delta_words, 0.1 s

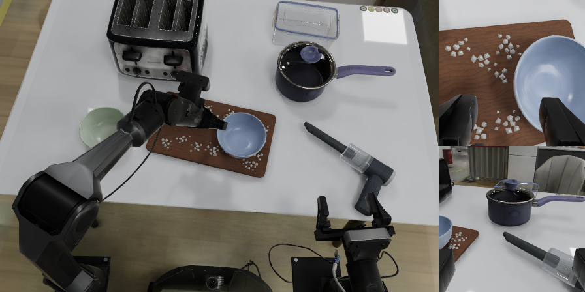R 285 697 173, -6 13 99, 100 -4 6, 87. L -17 739 395, 39 85 36, 86 -20 -46, 45. Camera 873, 2 92 40, 100 -2 0

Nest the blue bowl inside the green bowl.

R right 0 L right 13 up 2 away 1 tipaway 1 cw 2 open 1
